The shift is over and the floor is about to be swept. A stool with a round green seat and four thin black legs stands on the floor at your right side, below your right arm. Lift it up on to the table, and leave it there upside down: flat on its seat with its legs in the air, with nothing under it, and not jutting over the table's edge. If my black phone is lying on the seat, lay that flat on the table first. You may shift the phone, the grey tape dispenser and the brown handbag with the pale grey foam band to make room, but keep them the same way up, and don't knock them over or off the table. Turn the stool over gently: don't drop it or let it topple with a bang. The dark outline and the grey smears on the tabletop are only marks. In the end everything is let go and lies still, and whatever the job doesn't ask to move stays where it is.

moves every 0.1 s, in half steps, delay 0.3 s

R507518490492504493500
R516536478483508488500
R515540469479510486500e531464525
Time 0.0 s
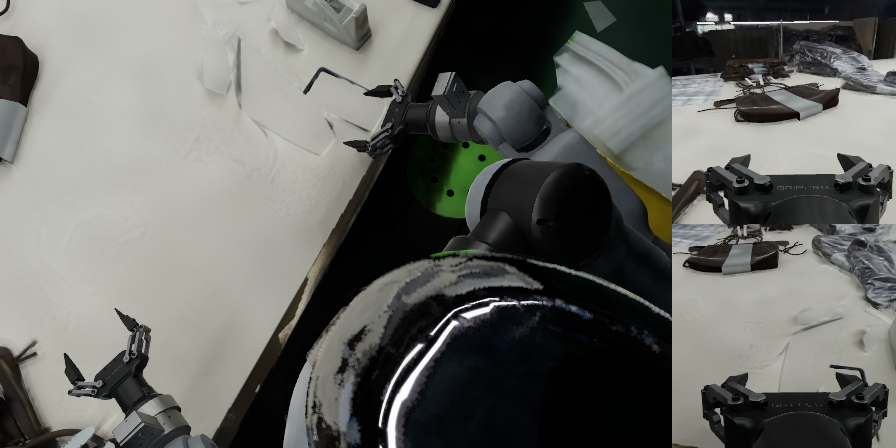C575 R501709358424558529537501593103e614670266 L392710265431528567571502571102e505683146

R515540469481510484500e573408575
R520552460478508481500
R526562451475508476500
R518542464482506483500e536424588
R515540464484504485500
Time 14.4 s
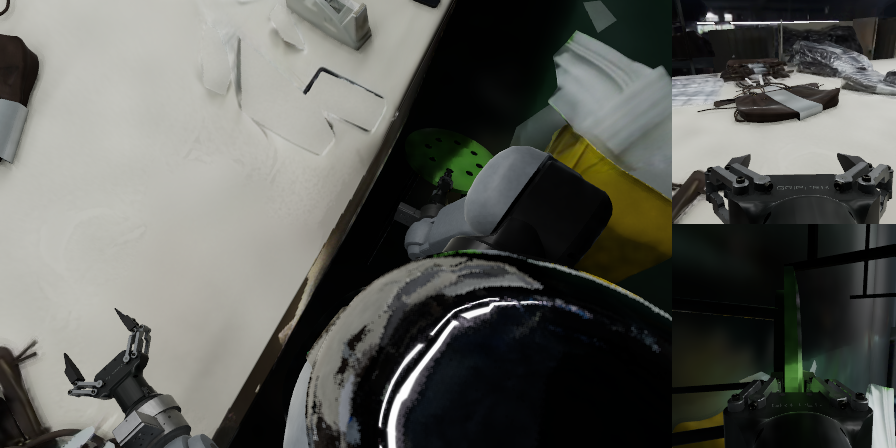C575 R571821374533556576522417551020e581695317 L392710265431528567571502571102e505683146

R513452548505498496490
R513452548506498498490
R513454545506500498490
R513454545506500498490
R515454546504498499490
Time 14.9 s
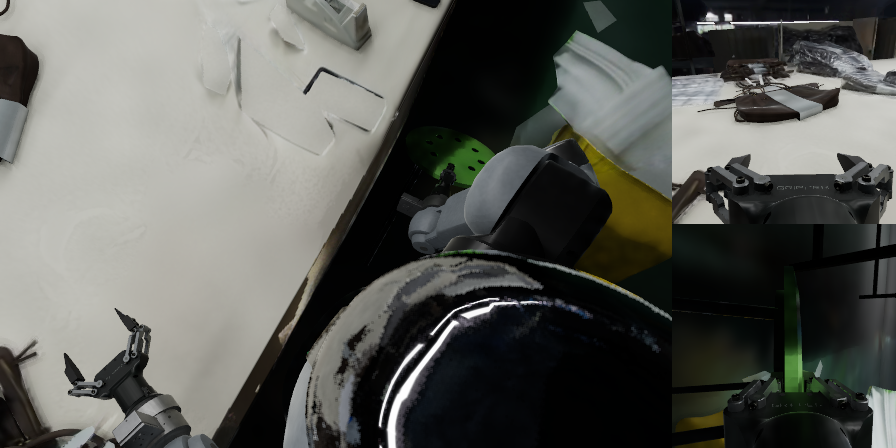C575 R571817376532560573524420556020e588690321 L392710265431528567571502571102e505683146

R514454549504498499490
R514454549503500498490e514464542
R513454548506500498490e511466542
R507460547508496497490
R506468545510498497490
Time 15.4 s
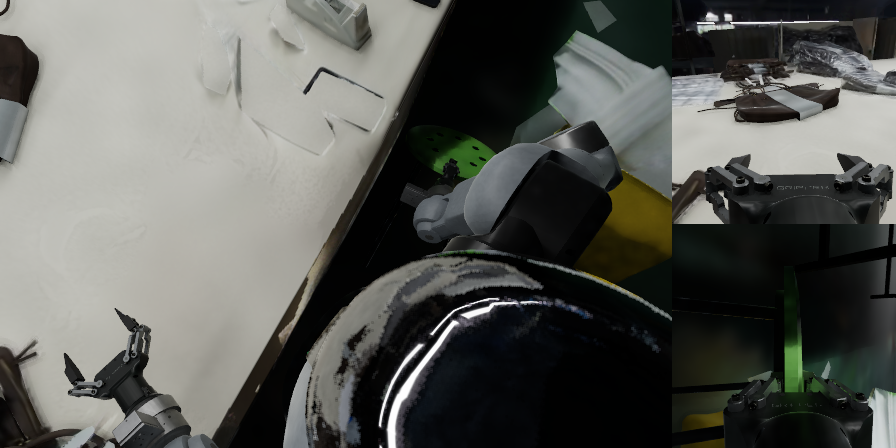C575 R572813377530566569526425560020e593684325 L392710265431528567571502571102e505683146

R510474540512500496490
R511474539512500496490
R511474539512498496490
R513472540511498494490
R511478534509500496490
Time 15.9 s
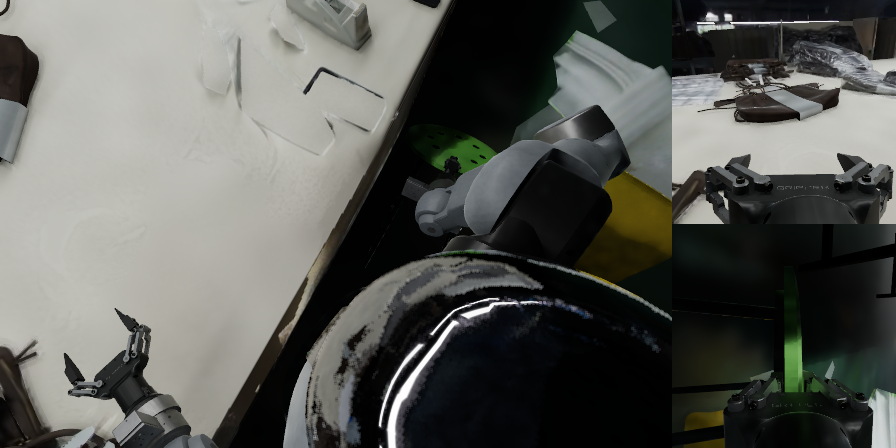C575 R572811378529568568527426562020e594680330 L392710265431528567571502571102e505683146

R508486521506500498490
R504494509
R502496503
hold
hold
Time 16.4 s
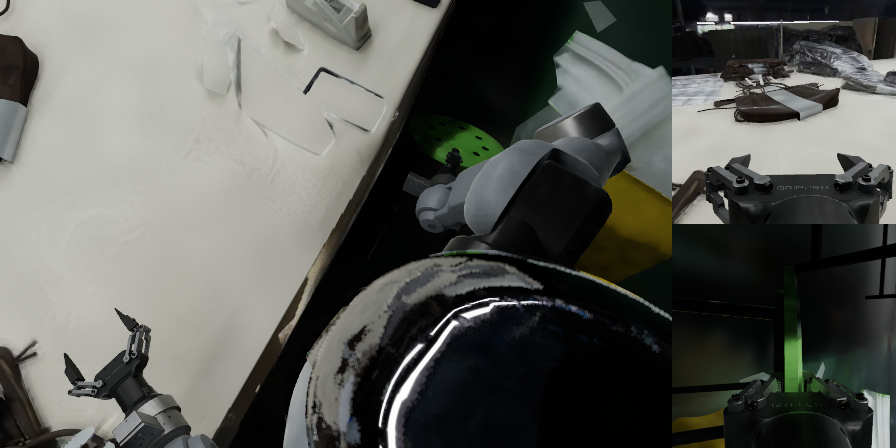C575 R573808382530564571526423559020e594679331 L392710265431528567571502571102e505683146

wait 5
R504482509492502503490
R509462516484502509490
R515438526479502516490
R515426531476502518490
R516414528471502521490
R517406527470502523490
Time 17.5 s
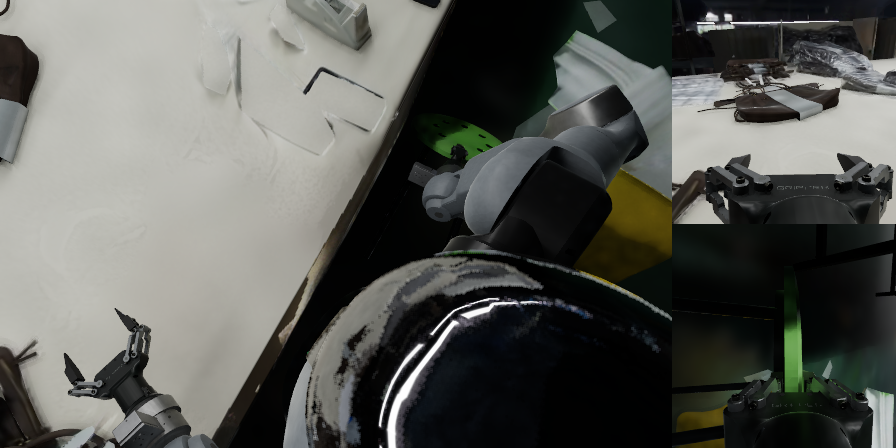C575 R576803385529570565529429564020e598670336 L392710265431528567571502571102e505683146

R521396524468500521490
R525394524468500521490
R528392517469500518490
R532390513469500518490
R539390506469500515490
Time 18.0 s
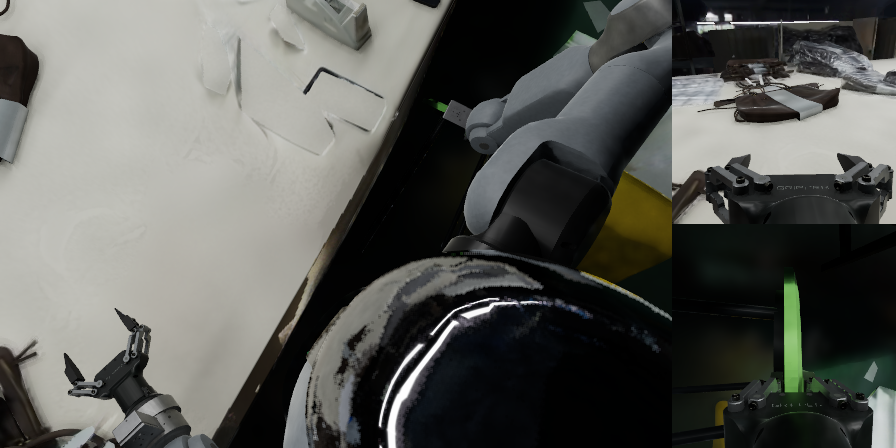C575 R581783391517587546542452577020e603633353 L392710265431528567571502571102e505683146

R544390502471498511490
R541390502472498509490
R538386507473500507490e441414491
R528384511476500508490e448426487
R522382513476500508490
